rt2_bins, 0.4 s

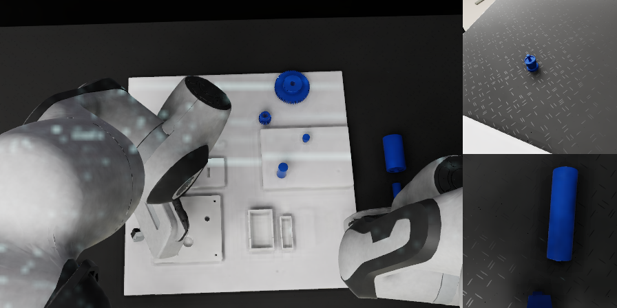R 337 -308 28, 0 0 -100, 6 -100 0, 30. L 372 120 58, -39 47 -79, 90 37 -22, 41. Camera 147 -23 1006, 32 -2 -95, -6 -100 0

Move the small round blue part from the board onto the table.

0 128 128 128 128 128 128 158 144 104 129 107 132 76 120
